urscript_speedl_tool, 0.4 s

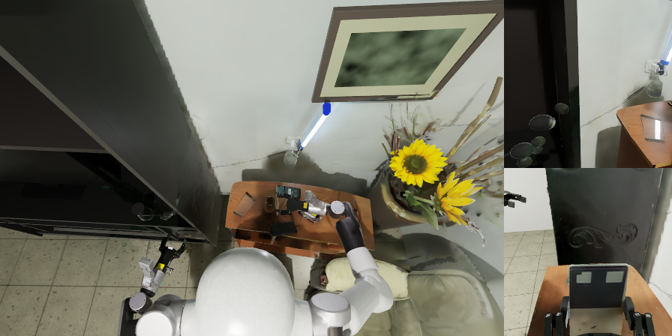R 103 1107 358, -97 15 19, 19 0 98, 63. L -345 1079 188, 30 25 92, 95 -3 -30, 69. Camera 1223, -2 90 44, 100 2 0

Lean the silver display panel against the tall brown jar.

speedl(in_tool([-0.011, 0.002, 0.006, 0.00, 0.00, 0.00]), a=5) # right
rq_move(65) # right
speedl(in_tool([0.000, 0.000, 0.000, 0.00, 0.00, 0.00]), a=5) # left
rq_move(0) # left
